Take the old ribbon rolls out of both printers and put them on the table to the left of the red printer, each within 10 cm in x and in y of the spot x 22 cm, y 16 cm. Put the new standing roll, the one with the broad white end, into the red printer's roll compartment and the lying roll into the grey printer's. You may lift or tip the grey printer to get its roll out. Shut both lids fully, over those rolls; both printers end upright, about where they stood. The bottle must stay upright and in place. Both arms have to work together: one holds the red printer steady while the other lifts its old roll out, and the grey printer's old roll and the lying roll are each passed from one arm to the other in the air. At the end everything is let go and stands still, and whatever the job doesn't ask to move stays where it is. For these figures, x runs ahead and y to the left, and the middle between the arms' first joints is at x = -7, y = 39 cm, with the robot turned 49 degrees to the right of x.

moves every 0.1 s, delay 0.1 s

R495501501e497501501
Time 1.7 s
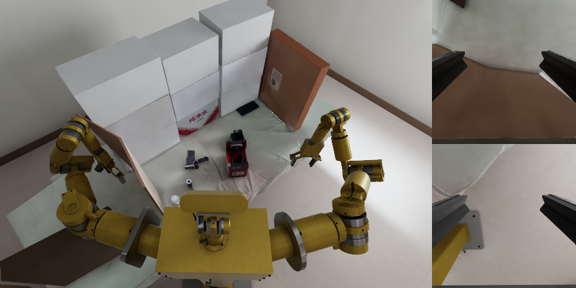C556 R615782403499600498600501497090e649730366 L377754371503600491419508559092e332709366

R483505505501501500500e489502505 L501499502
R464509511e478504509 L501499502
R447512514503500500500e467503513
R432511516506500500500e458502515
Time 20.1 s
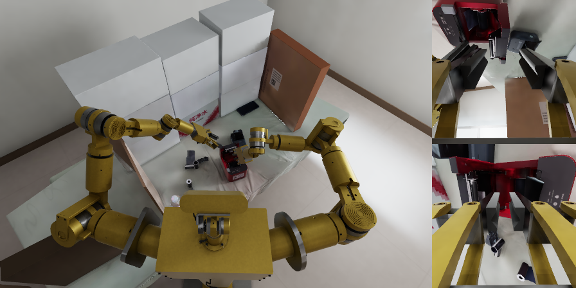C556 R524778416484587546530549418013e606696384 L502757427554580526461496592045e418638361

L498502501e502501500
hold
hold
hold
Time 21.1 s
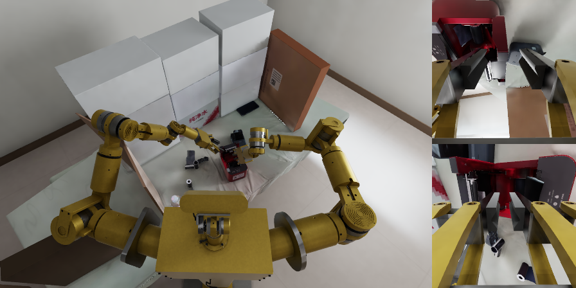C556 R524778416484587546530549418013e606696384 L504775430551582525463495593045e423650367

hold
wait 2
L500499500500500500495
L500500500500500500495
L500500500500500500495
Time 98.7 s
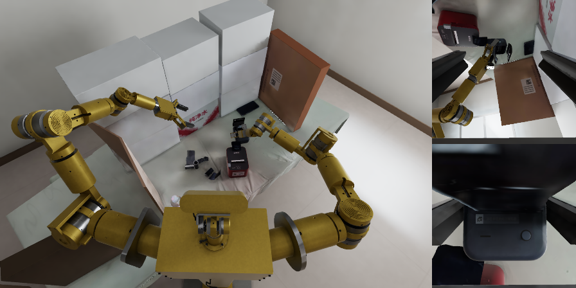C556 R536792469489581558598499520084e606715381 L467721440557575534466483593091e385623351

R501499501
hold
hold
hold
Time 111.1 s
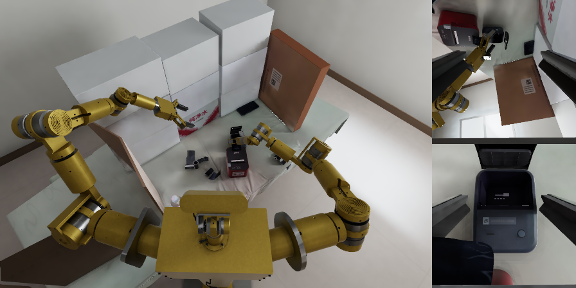C556 R532804466488580559598499522089e603728376 L467721440557575534466483593091e385623351

R502490499
R501490499500500501460
R501487498500500501460
R502485499500500500460
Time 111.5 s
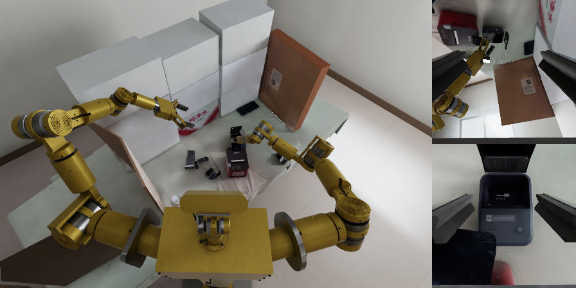C556 R533799464487580558597500522070e605726377 L467721440557575534466483593091e385623351

R501490499500500500478
R501490499501500500495
R501488498
R501485499
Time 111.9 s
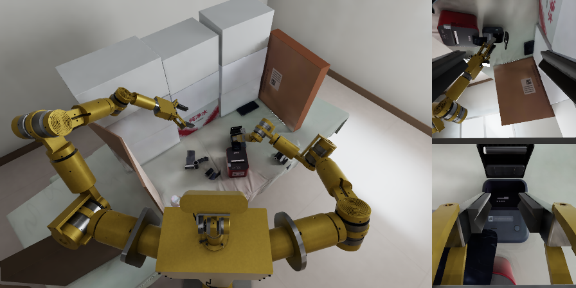C556 R533794463487580558598500522038e607724378 L467721440557575534466483593091e385623351

R501490499
R500496500
hold
hold
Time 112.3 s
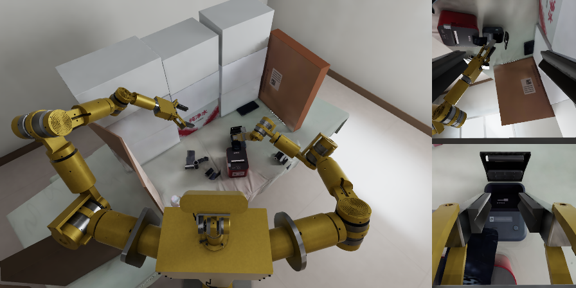C556 R533791463487580559597500522038e607723378 L467721440557575534466483593091e385623351

hold
R495499499499499500500e497499500
R482498493499494499500e489499500
R464496484498489498500e480500498
R448494475497485498500e470501496
R435492467497481499500e464500494
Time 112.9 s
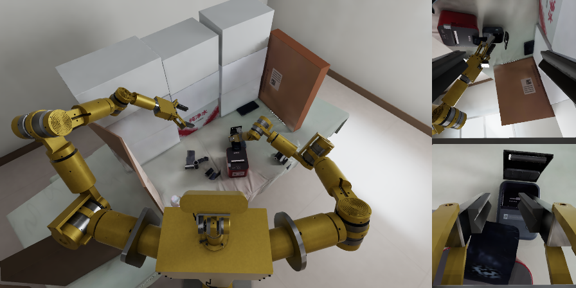C556 R524790459482582555594498534038e601723378 L467721440557575534466483593091e385623351

R429491460496478499500e461499492
R428490454496477499500e458498490
R430488451497477500500e460497488
R436488451498478500500e464496488
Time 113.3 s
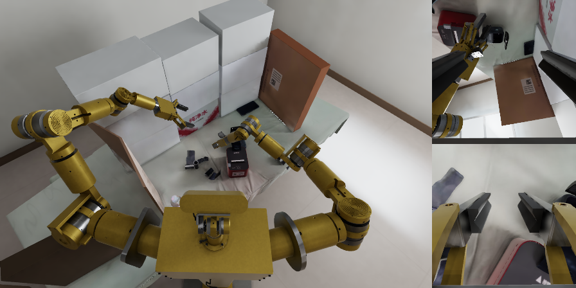C556 R495785443468584543577497563038e586722375 L467721440557575534466483593091e385623351

R447489455498481500500e469496488
R460490464498486501500e476497490
R475494477499492501500e486498494
R490498491500497500500e494499497
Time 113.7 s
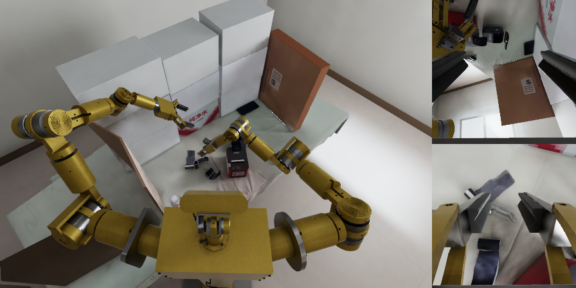C556 R475781427458585532560499580038e574721371 L467721440557575534466483593091e385623351

R498499498
hold
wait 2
R499501499500498500500e500501500
R496504498502494499500e499503498
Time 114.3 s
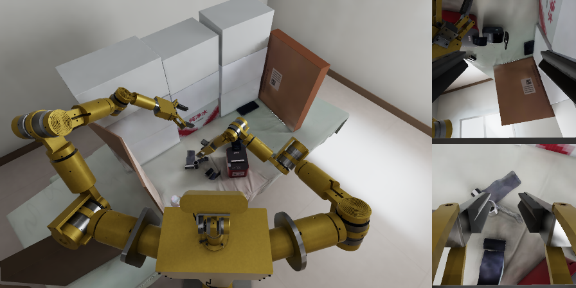C556 R473781425458585531558499582038e573721371 L467721440557575534466483593091e385623351

R493508496504490498500e497505496
R490512492505486497500e496508495
R488515490506482496500e495509493
R487516489507480496500e494510492
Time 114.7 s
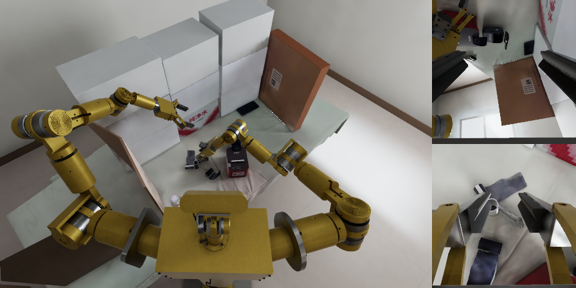C556 R470784423456585529541491591038e572723369 L467721440557575534466483593091e385623351

R486517488508480497500e495512491
R486518487508479497500e495512491
R487518486508480496500e494510491
R488515488508483497500e494509492
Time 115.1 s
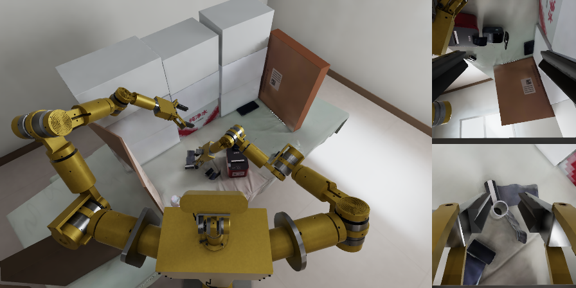C556 R465791419452584525510476597038e569727366 L467721440557575534466483593091e385623351

R490513489506485498500e496508493
R493511491504489498500e497506494
R496506494503494499500e498504496
R498502497e500502499
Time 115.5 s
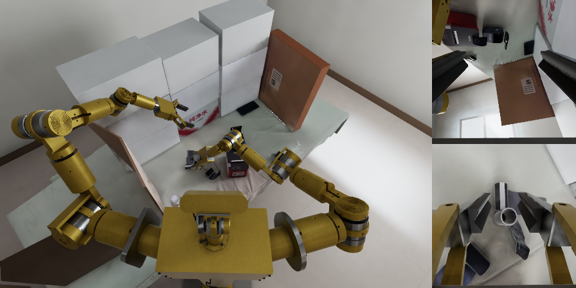C556 R461796415451584523491468594038e567729363 L467721440557575534466483593091e385623351

hold
hold
hold
hold
R498504501
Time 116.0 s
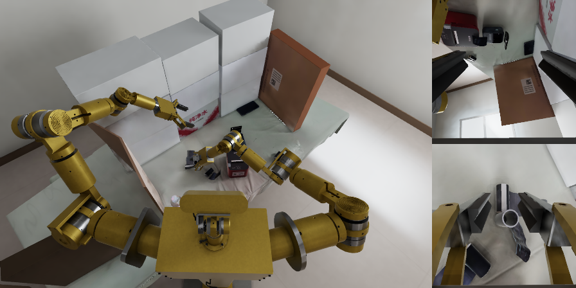C556 R460796415450583523489467594038e567730363 L467721440557575534466483593091e385623351

R496507502
R496508501
R496507500
R497506500
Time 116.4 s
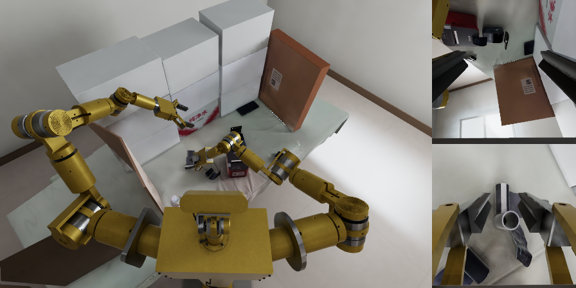C556 R459799416450583524489467594038e566730362 L467721440557575534466483593091e385623351

R497505500
R498504500
R498504500e500495503
R498504500e500494503
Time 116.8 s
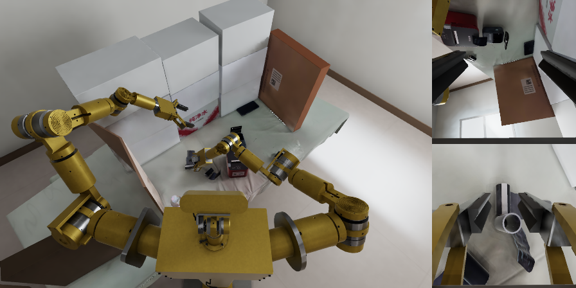C556 R458801416450584523489468594038e565729362 L467721440557575534466483593091e385623351

R500504502
R498503501
R498503500
R498503500500499500500
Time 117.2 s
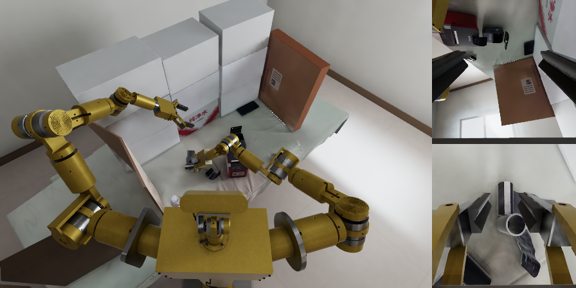C556 R458804416451584523489468594038e565728362 L467721440557575534466483593091e385623351

R498503500
R499502500
R499501500
R498502500
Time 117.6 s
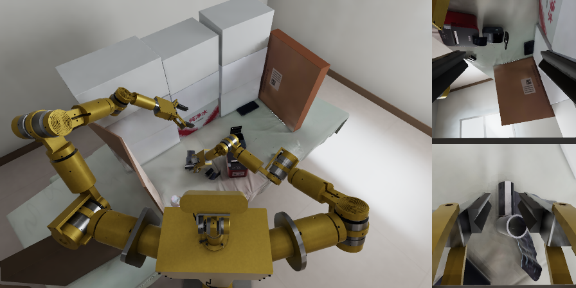C556 R457805416450584523488468594038e564728361 L467721440557575534466483593091e385623351

R498502500
R499502500
R499502500
R499502500
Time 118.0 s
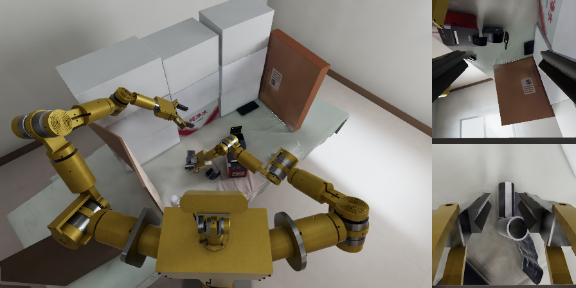C556 R457806416450584523488468594038e563727361 L467721440557575534466483593091e385623351

R498502500e499494502
R498501500e499494502
R500501502
hold
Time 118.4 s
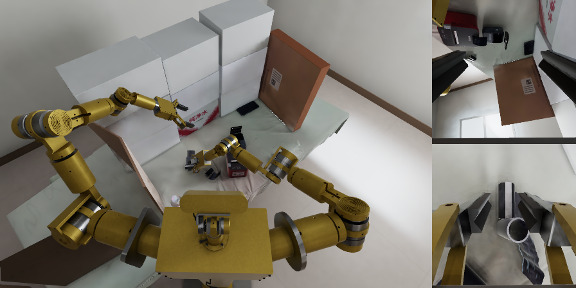C556 R456806416450584523488468594038e563726362 L467721440557575534466483593091e385623351

hold
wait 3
R498500501
R496499503
R496499502
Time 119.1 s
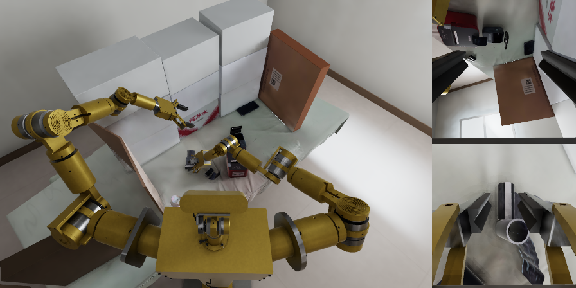C556 R456807417450584523488468594038e562725361 L467721440557575534466483593091e385623351

R496501501
R497503501
R498503500
R498502500
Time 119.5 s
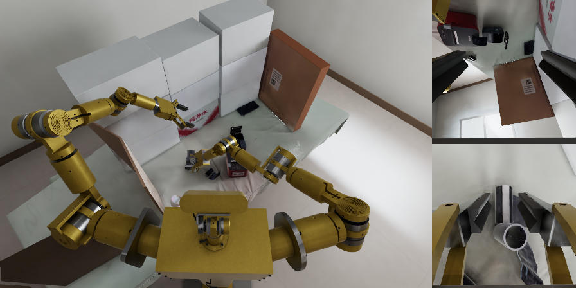C556 R454807417450584523488468594038e560723361 L467721440557575534466483593091e385623351

R498502500
R498502500
R499502500
R499502500
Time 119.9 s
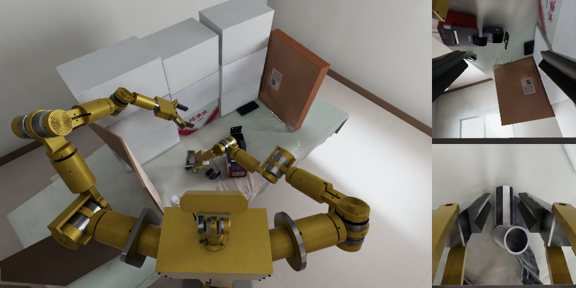C556 R454808417450584522488468594038e558722360 L467721440557575534466483593091e385623351

R498502501
R498502501
hold
hold
